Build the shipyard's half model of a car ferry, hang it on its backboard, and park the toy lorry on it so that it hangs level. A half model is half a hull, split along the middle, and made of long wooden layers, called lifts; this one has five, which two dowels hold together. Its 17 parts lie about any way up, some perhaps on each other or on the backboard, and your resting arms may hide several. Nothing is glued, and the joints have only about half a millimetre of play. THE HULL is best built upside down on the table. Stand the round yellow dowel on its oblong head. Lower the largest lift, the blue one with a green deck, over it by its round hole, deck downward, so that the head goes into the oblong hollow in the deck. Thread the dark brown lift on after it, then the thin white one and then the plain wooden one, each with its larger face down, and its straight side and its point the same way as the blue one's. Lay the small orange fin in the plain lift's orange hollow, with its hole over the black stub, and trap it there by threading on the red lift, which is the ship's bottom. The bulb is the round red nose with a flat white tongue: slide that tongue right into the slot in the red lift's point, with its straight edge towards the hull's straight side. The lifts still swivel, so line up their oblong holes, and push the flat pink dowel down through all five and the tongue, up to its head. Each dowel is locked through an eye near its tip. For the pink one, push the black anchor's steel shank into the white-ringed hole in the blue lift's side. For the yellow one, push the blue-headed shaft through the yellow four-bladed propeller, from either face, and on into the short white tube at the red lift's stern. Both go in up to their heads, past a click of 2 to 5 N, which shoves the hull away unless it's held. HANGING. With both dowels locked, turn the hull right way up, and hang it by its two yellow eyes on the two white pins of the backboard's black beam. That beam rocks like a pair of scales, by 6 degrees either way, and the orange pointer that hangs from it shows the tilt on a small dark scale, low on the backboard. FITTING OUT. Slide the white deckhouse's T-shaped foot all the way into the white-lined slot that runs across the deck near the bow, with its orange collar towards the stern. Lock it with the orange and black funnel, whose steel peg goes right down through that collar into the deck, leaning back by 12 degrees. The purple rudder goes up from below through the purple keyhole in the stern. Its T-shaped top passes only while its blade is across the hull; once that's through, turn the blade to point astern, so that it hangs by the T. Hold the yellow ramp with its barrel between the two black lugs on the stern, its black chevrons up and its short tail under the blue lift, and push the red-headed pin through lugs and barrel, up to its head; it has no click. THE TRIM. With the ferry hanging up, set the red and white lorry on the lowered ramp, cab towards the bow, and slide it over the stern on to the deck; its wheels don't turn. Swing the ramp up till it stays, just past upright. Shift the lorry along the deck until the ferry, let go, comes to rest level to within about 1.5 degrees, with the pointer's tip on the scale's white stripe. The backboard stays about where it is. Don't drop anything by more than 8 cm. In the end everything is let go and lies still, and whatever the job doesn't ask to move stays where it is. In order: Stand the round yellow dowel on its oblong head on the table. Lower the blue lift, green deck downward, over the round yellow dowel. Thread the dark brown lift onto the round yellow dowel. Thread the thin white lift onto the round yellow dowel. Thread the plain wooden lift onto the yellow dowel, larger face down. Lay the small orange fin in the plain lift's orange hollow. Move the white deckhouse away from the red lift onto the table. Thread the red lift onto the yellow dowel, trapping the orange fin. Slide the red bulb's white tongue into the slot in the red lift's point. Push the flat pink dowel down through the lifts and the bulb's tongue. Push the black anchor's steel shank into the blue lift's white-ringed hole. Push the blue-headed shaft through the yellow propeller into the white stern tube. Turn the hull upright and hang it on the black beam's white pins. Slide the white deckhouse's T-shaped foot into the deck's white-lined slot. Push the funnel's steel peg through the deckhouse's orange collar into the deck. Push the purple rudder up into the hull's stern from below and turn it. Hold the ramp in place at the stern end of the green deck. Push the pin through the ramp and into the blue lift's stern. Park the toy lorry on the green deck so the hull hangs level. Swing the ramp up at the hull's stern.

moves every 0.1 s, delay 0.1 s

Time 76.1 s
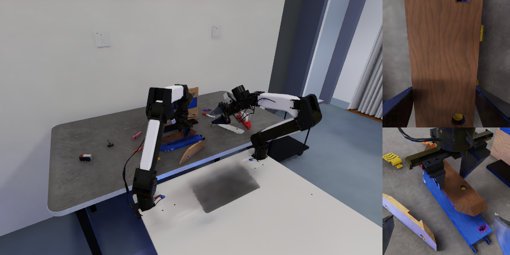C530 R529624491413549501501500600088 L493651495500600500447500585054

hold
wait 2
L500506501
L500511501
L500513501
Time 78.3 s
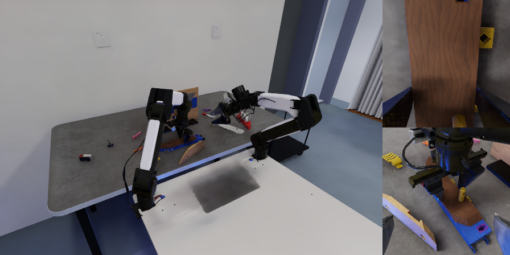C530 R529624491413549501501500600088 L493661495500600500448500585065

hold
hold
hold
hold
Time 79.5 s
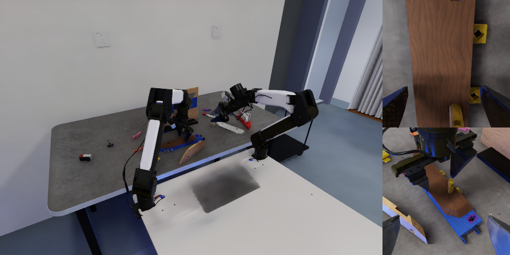C530 R530627500420559507512504599077 L493654496501600501450499586076

R514517532495513484500 L486471494504517494512
R516518531494513484500 L486479493505519493500
R519518530494512483500 L487483493506521493500
R520519528494512483500 L489483495508521493500
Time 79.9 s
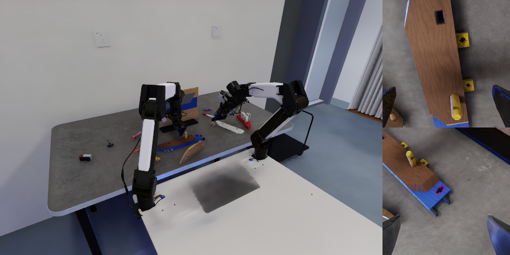C530 R536633512436575515530507595077 L486644493509599506469497595088

R522520527494512483500 L489484495509521493500
R524520526493511483500 L490484495510521494500
R517512515495507489500 L496490498507514496500
R518512513495506489500 L496490498508514497500
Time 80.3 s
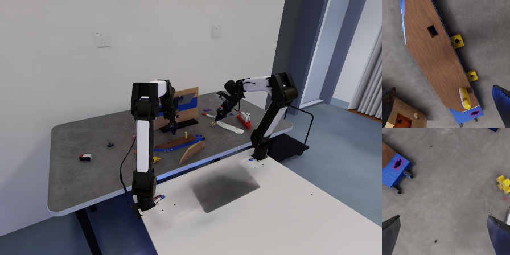C530 R543640522454587516545507589077 L481639490518598512490490599088

R522515517494508486500 L493489495510517496500
R518513513495506489500 L494489498508512497500
R520512511495506488500 L495489499509513498500
R525515515493507486500 L495490495511516498500
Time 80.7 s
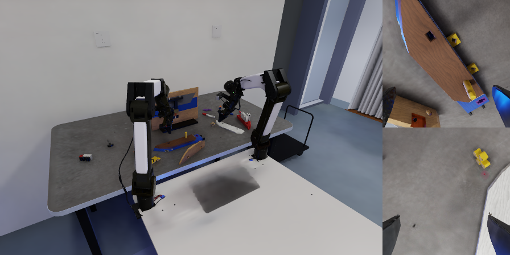C530 R549644527468594514552505585077 L478636488523596516506482598088

R520513511494505489500 L495490497509512498500
R522513509493505488500 L495490498510512498500
R526514512492506486500 L495490495512516498500
R522512508494505488500 L497490497510512499500
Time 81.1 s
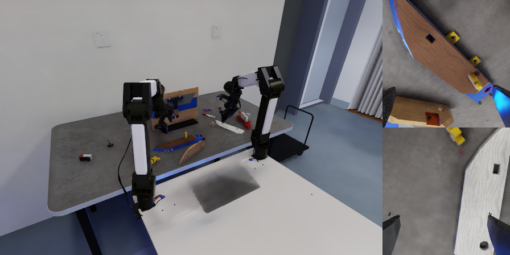C530 R558649533484598508560503580077 L475633485529593522521472594088

R524512506493504488500 L496490498511512500500
R529514508491505486500 L496490495513515500500
R524512506492504488500 L496490497511512499500
R511506499496502494500 L496490497512513500500
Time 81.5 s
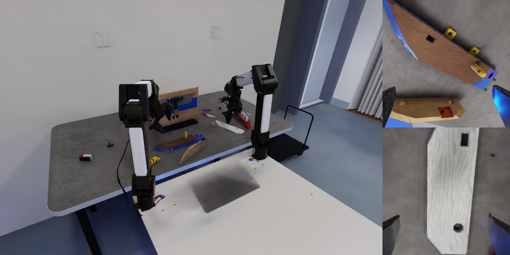C530 R567653537500600501565500576077 L472630482532591528534461586088

R503501497 L496490494514516501500
R502501497 L495488492516518502500
R501501497 L495488493518518503500
R501501497 L496489493518518503500
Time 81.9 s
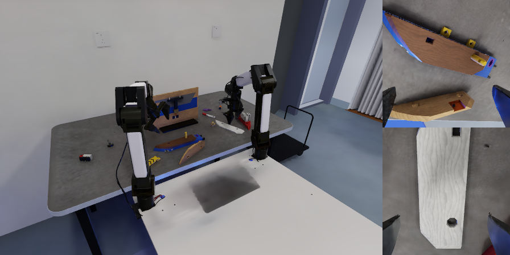C530 R568653537500600501566499576077 L470627478536587535550451571088

R501501497 L496489493518518503500
R501501498 L497490493519517504500
L498490493519517505500
L498489494519517506500
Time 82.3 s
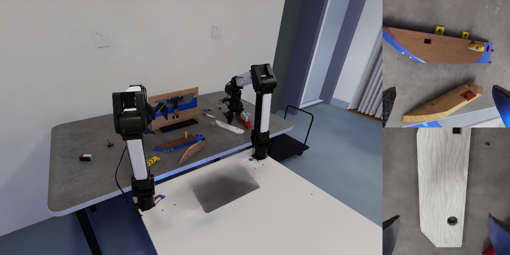C530 R568653537501600500566499576077 L468625473539581544564442550088

L498490493520517506500
L498491492520516507500
L499490493520516508500
L500490494520516508500
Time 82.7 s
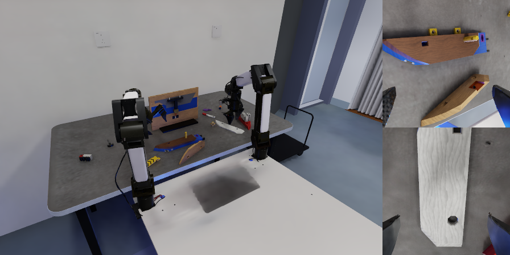C530 R568653537501600500566499576077 L466624468541575552576441526088

L500491493520515508500
L500492493520515509500
L500492493520515510500
L501492493520514511500
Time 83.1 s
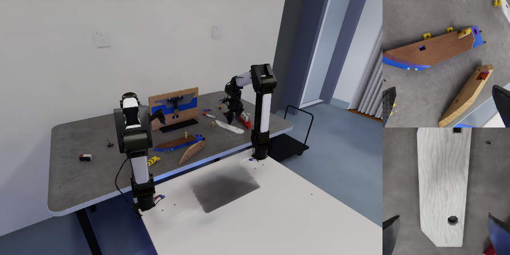C530 R568654537501600500566500575077 L465623464542569559585447501088

L502493493520514511500
L502493494520514511500
L502493494520514511500
L502493494521514512500
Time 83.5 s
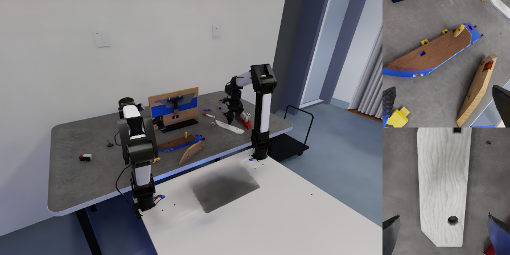C530 R568654537501600500566500575077 L465624460543563565590461479088

L503494493520513512500
L503493497515509508500
L503493498514508508500
L503494497514509509500
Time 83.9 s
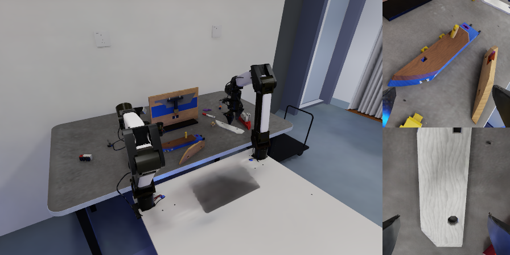C530 R568654537501600500566500575077 L465624457542557570590476465088

L503494497514509508500
L503494497514508509500
L503495496515509510500
L503495497514508509500
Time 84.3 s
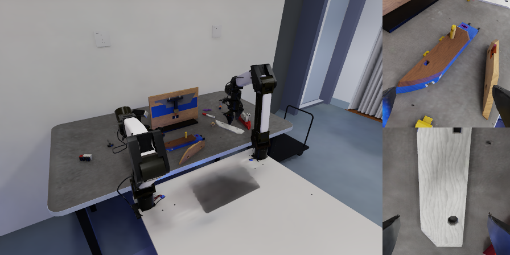C530 R568654537501600500566500575077 L465625455542553573589491455088

L504494499511506505500
L504492501507504502500
L503492502505503501500
L503492502505502501500
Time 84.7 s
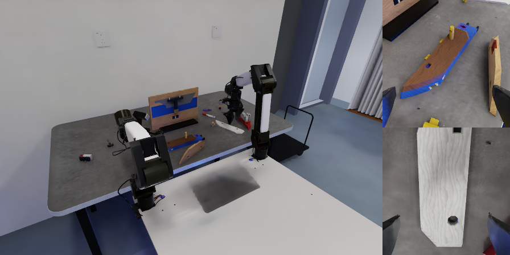C530 R568654537501600500566500575077 L465625454542551575588498452088

L503492502505502500500
L503492502504502500500
L502495501503502500500
L501497501
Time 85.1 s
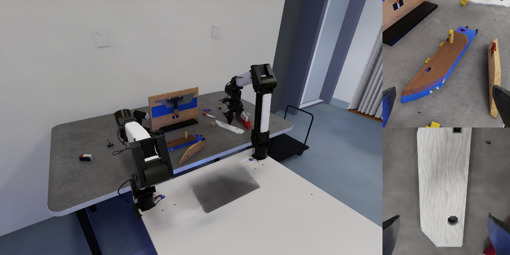C530 R568654537501600500566500575077 L465624454543549575587499451088

L501497501
hold
hold
hold
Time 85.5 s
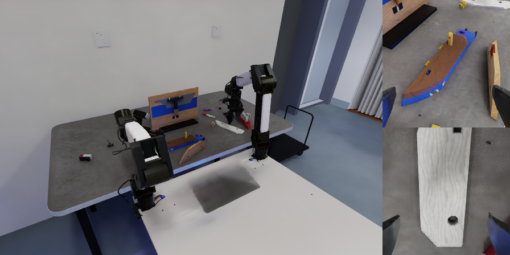C530 R568654537501600500566500575077 L466623455543548576587500450088

hold
R500509499
R500517499
R499515501
R499511503
R499510503
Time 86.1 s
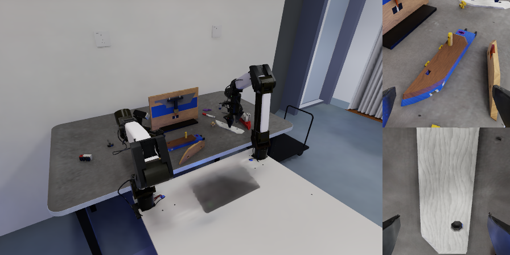C530 R568659536501600499566500576077 L466623455544548576587500450088

R499510502
R499508502
R499507502
R499506502
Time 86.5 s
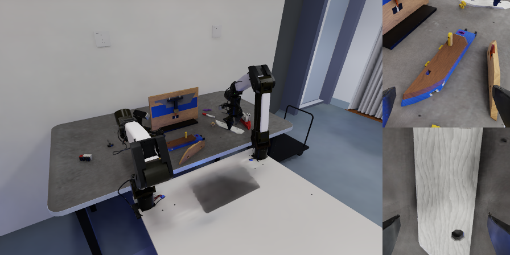C530 R568662536501600499566500576077 L466623455544548576587500450088

R500507502
R500508502
R500507501
R499503502
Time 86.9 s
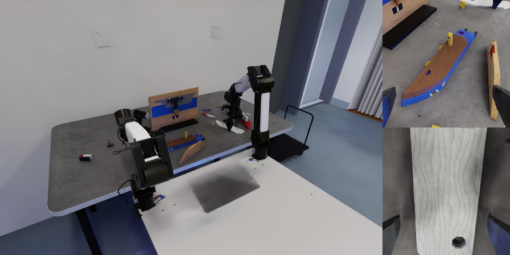C530 R568665536501600499566500576077 L466623455544548576587500450088

R499501502
R500500502501500501460
R500500502501500501460
R499500501500500501460
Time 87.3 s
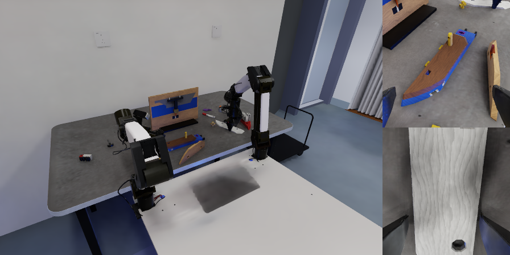C530 R568665536501600500566499576054 L466623455544548576587500450088

R499500500500499501460
R499500500500499501460
R499500500500500501460
hold
